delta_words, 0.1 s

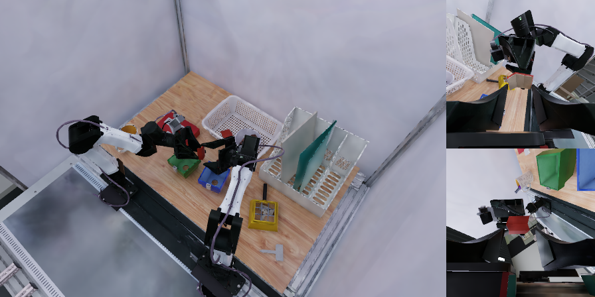R -65 946 599, -71 43 55, 6 82 -56, 73. L -95 955 612, 92 -25 -31, -40 -48 -78, 52. Camera 1235, 0 84 55, 100 0 0

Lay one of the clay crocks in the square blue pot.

R left 10 up 1 away 5 tipaway 2 cw 1 open 1 L right 0 close 41
